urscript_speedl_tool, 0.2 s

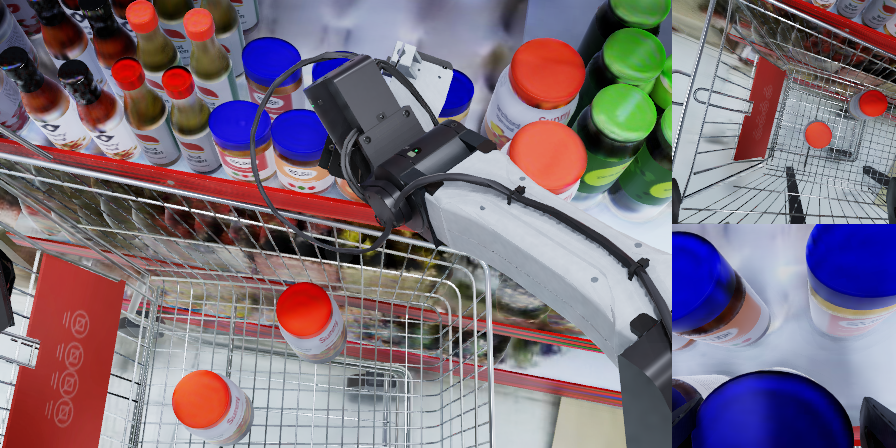R 51 696 381, 2 79 62, 95 17 -25, 74. L -286 510 165, -7 90 43, 98 -2 20, 98. Camera 802, 0 92 38, 100 0 0

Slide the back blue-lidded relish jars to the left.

speedl(in_tool([0.114, 0.082, -0.025, -0.36, 0.06, -0.31]), a=5) # right
rq_move(44) # right
speedl(in_tool([0.000, 0.000, 0.000, 0.00, 0.00, 0.00]), a=5) # left
rq_move(0) # left
